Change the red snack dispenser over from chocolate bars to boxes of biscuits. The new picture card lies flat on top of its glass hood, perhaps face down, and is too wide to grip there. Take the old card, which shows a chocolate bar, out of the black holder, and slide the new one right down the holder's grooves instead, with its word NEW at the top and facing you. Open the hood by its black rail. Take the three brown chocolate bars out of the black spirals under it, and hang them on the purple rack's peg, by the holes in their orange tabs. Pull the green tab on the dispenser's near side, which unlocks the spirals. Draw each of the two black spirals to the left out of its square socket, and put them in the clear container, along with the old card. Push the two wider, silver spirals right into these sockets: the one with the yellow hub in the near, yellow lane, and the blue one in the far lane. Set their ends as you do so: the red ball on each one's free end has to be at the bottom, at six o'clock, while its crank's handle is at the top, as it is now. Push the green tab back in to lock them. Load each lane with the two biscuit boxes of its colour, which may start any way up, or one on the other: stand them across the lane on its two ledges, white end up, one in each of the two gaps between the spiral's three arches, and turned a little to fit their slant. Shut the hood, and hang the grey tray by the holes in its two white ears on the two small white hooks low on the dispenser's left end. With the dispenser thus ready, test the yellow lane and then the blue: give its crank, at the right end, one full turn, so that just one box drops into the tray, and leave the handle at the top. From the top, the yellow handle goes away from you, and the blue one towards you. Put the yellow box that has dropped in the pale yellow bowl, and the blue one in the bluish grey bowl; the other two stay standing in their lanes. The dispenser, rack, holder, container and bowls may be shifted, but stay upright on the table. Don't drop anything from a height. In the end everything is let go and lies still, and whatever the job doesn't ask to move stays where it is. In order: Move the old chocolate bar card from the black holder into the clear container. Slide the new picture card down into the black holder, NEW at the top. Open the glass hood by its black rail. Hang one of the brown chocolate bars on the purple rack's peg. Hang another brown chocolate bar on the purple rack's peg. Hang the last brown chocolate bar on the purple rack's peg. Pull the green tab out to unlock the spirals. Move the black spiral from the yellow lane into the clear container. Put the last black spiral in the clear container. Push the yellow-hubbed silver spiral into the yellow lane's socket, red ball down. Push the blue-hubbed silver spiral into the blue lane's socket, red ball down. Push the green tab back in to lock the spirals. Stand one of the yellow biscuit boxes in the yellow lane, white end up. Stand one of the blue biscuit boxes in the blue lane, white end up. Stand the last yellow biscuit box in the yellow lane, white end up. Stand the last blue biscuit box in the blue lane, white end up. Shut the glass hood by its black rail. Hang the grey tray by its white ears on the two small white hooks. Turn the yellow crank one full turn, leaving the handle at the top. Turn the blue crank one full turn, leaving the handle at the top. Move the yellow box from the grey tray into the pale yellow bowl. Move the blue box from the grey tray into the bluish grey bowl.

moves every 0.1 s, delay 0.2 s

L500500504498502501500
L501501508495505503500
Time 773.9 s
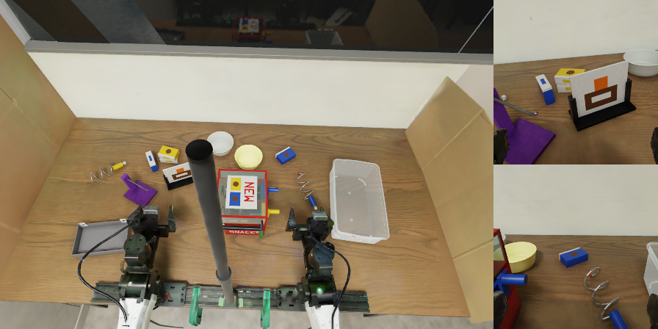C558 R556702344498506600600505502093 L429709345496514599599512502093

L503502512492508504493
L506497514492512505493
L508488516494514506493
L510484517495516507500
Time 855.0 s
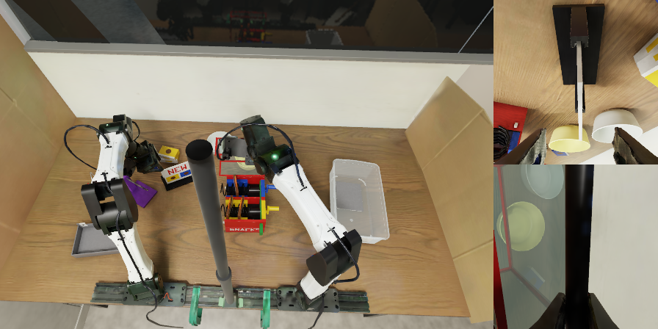C558 R507667391485563577502423564014 L425712387540590518461499592044

R502517538501502500490
R502518534
R502519530500502500490
R503519526500502500490
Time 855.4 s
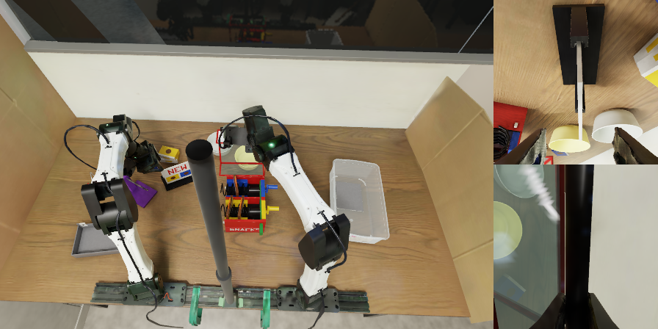C558 R507670403485559579502420560014 L425712387540590518461499592044

R503519524
R503516516
R503513509
R503510505
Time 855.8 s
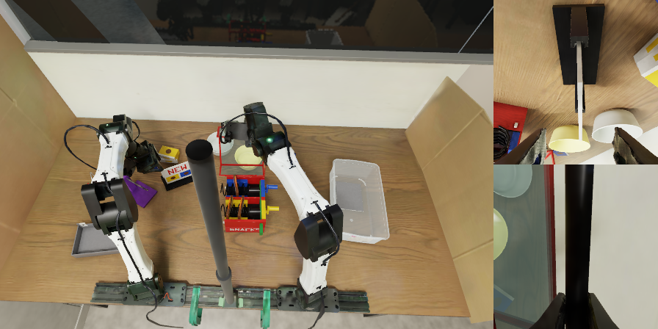C558 R507673410485557581502419558014 L425712387540590518461499592044

R503510504
R503510504
R503510504
R503509503
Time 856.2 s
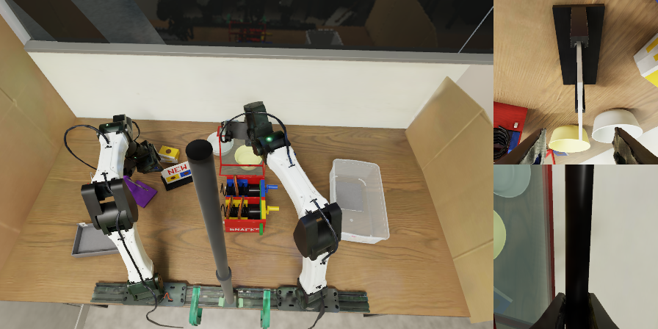C558 R507673411485557581502419558014 L425712387540590518461499592044

R503508502
R503507501
R503506501
R503506500
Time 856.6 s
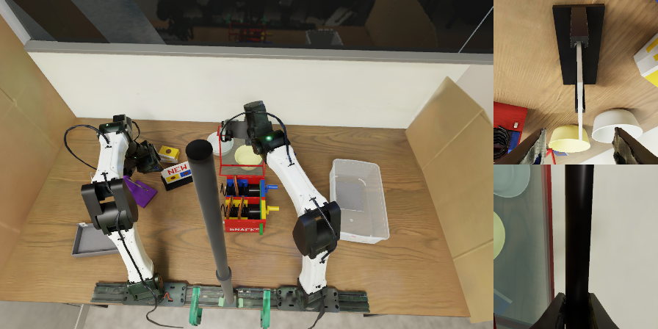C558 R507674412485558580502419559014 L425712387540590518461499592044

R503506500
R502506500
R502506500
R502505500
R502505500
R502506500
R502505500
R502505500
R502505500
R502505500499501500516 L504500497502503502500
R502505500499501500516 L508499494504506504500
R503500492499501500513 L514495487507513509500
R503487484 L521485483512519513500
R504479474 L527476478517525517496
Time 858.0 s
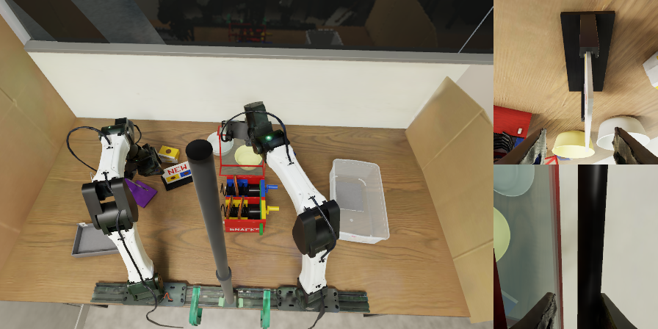C558 R507676412486559579505420560029 L427717384539591513464502593045

R505472465502498499500 L528475475519527520500
R506474463502500500500 L529477470519530522495
R508477464502502502500 L530480467519532523500
R510487462500507506500 L532480464521535526495
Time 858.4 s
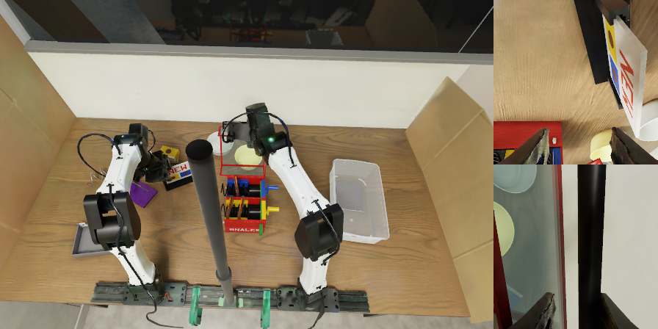C558 R511674406488560579507421561030 L440713373528594519497481598039

R513496459498511510500 L533480462522538527500
R520507452495518515500 L533479461522538528495
R526519448492522517500 L532480463522537528500
R532532442489527520500 L529483467522535527500
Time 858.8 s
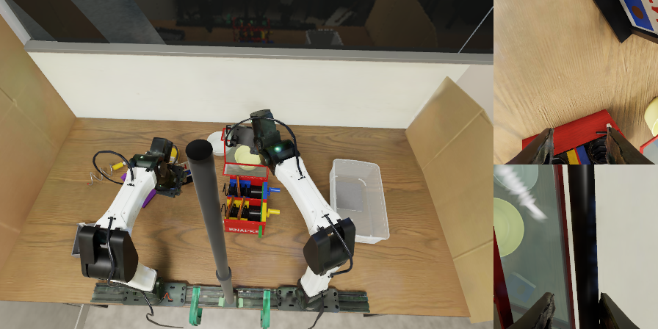C558 R514670397488558581522422559031 L452710359518594528537467587034

R536544440485530522500 L526484471522532526500
R542559436480535524500 L523486476521530525494
R544574433476537525500 L523486479521528524494
R546585428473538527500 L524488481521528524500
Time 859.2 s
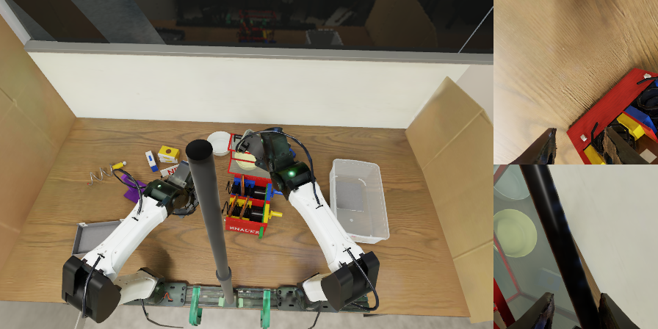C558 R525666377492553584563437545031 L466708344510590542579467552028

R546596426469538528500 L525489482522528523500
R541603427466535529500 L527491485522528522500
R533606430466534532500 L528492487523528522500
R519603437467528531500 L525493492521525520500
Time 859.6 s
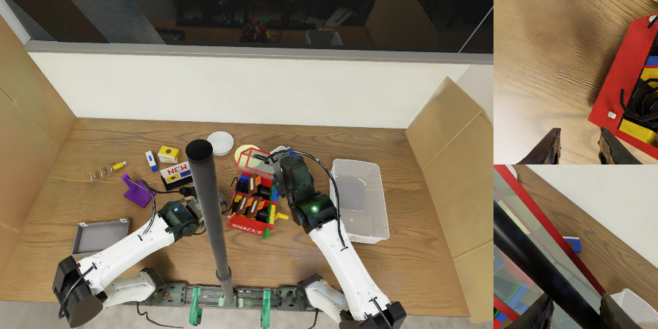C558 R542672359504556582589460523033 L476709336509585552596478519027

R504597444469519531500 L521496495519522519500
R500500500500500500500 L500500500500500500500
R500500500500500500500 L500500500500500500500
R484483517504492499500 L502496501500499497500
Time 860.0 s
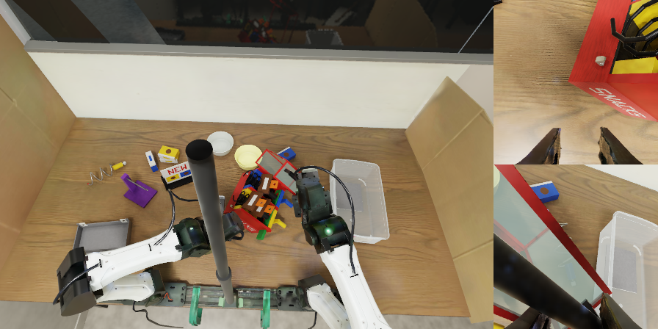C558 R560687344526568569595470494032 L483710332510578561599493493027

R483486511505493503500 L506493500503501497500
R483487510505493504500 L504493501503500497500
R482487508505493505500 L504493501503500497500
R482488508505493505500 L503493502503500498500
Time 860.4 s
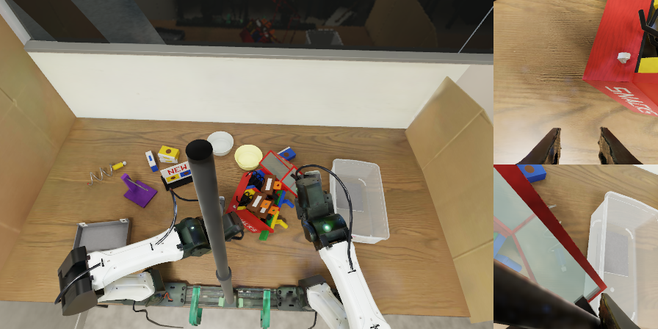C558 R561686346528567568593465496031 L483711332509580560600492495027

R482488507505493506500 L503493502503500498500
R482488507506493506500 L502494502502500498500
R482488507506492506500 L501494502
R482488507505492506500 L500495502
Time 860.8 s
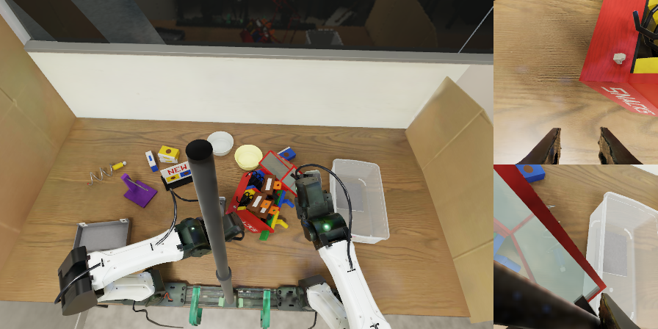C558 R561686346529567568593464496031 L483711332510579560599491494027

R482488507505492506500 L500495501
R482488507505492506500 L500495501
R482488507505492506500 L500496501
R482488507505492506500 L500498501
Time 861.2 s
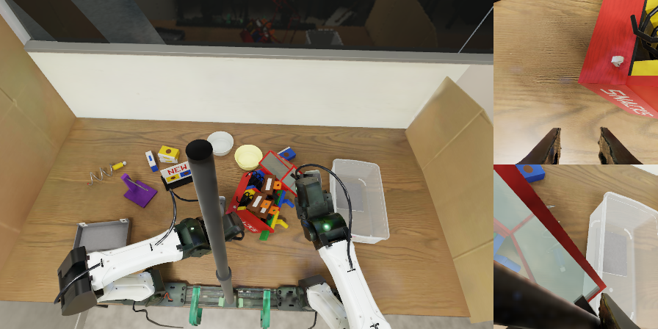C558 R561686346529567568593464496031 L483710332511579561599491494027

R482488507506492506500 L501498501
R482488507506492506500
R481487508505490503500 L491499499
R480486509505487500500 L482499497
R479484511505484497500 L472500494
R478484511505482495500 L467507493499500503500
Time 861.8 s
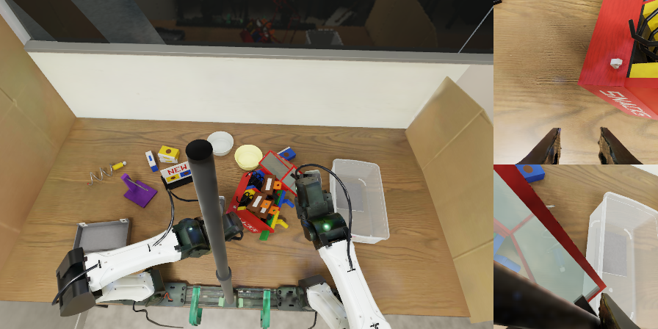C558 R561686346529567568593464496031 L482708332513577562599488494027

R478484510504483496500 L475511494497501504500
R478485508504482495495 L479512494496502504500
R479486507503481495495 L480513493496502504500
R479486507504481495500 L480513492496503504500
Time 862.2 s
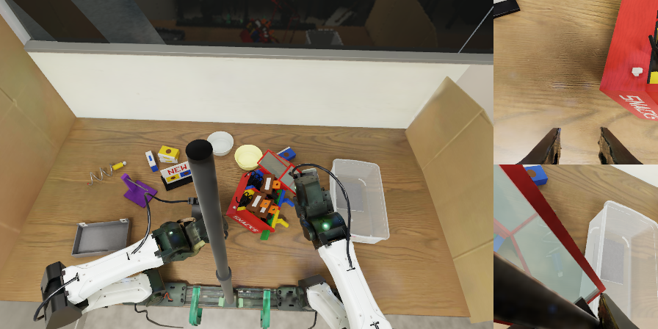C558 R559684348528565570591459502029 L474706332513576564599487496027

R478486506504484499500 L487512494496503503500
R478485506504482498500 L493513495496502504500
R477485506504480496500 L497514495496502504500
R475484507504478494495 L497514495496502504500
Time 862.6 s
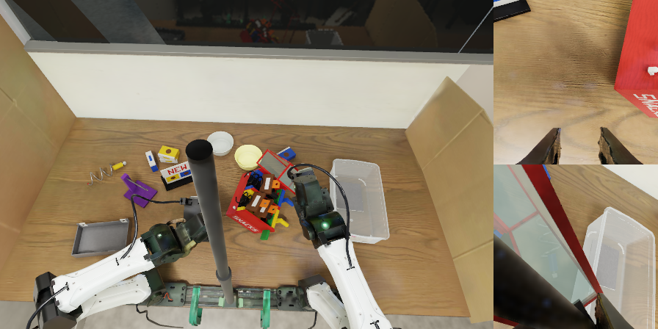C558 R559684349528565571588453509026 L470706331513575564599486495027

R475484506504477493495 L497513495496502504500
R475484505503476492494 L497513495496502504500
R474484505503476493495 L499510496497501503500
R474484505503476493494 L500506498498501501500
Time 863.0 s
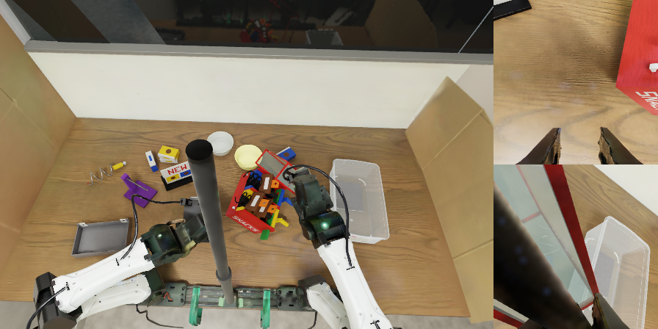C558 R557683350526564573582446518021 L469708330512576563599488495027

R473483505503475493495 L500503499
R475484505503475492493
R475484504503475491504
R478486503503479493490
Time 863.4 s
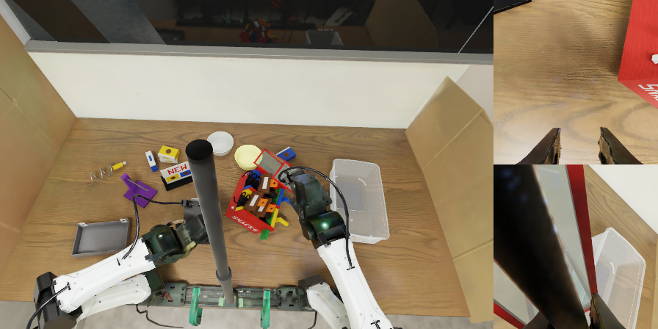C558 R555682352521563575577442527019 L469709330512578562599489494027

R481487502503483495490
R482487501503487499484
R482488501504489502485
R483487502504491504486
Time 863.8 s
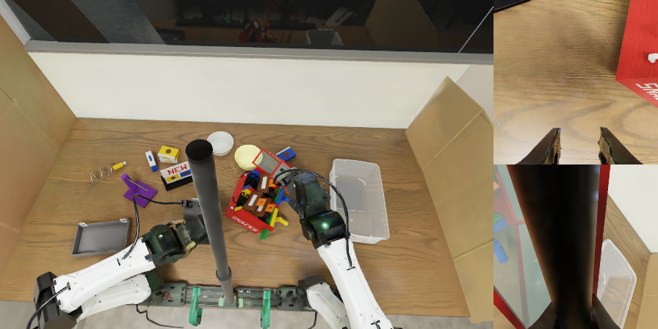C558 R553681352519563576567436537014 L469709330512578562599489494027

R483487502505492505487
R483487502505492505487
R483488502504492505490
R484488502504493505490
R485489501504493505490
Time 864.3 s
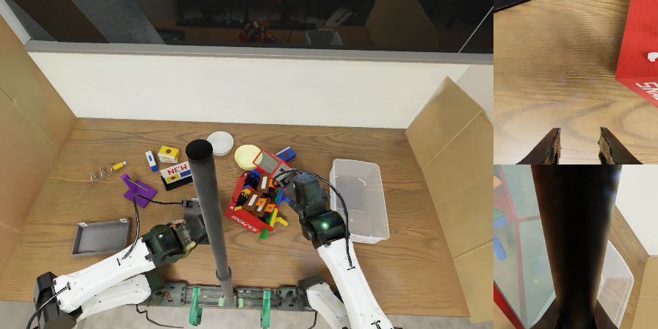C558 R553681353518563576566435538013 L469709330512578562599489494027

R486490501503494505490
R488492501502495505490
R491492500502497506490
R493493500502498506490
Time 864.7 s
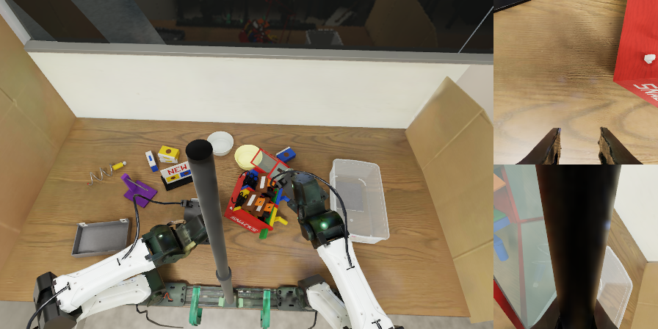C558 R551681353516562577564434541013 L469709330512578562599489494027

R494492500503499506490
R495493500503499505490
R495493500502500505490
R496494500502500505490
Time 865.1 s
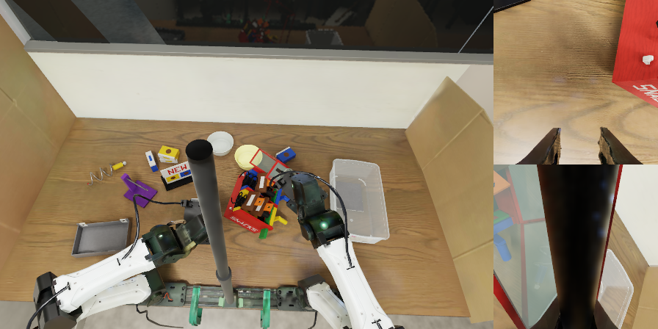C558 R550681353514563577563435541013 L469709330512578562599489494027

R496493500502500505490
R497494500502501505490
R498494500502501505490
R498494500502501504490
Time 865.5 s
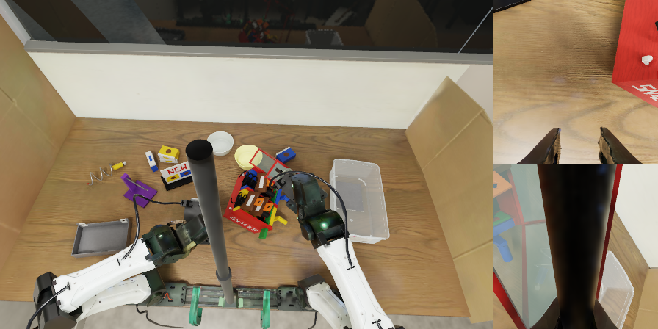C558 R550680353513563577563435542013 L469709330512578562599489494027

R498495500502501504490
R498495500502501504490
R499495500502501504490
R499495500502501504490
R499495500502501503490
R499495500502501503490
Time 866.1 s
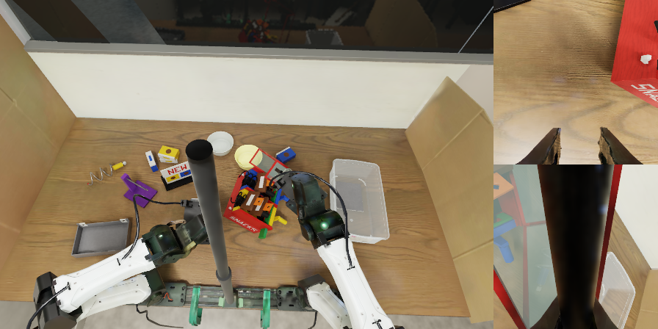C558 R549681353513563577564436542014 L469709330512578562599489494027

R501495501502501502490
R502495502
R504496502502502498490
R506497503502503497490
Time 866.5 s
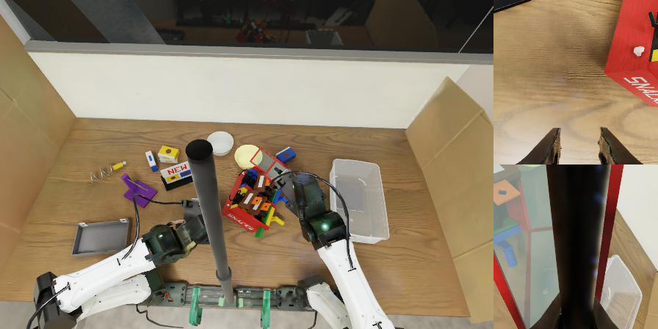C558 R548680352508563577566439543014 L469709330512578562599489494027

R507497503502503496490
R508497502501503496490
R508498502501503496490
R508498502501503496490
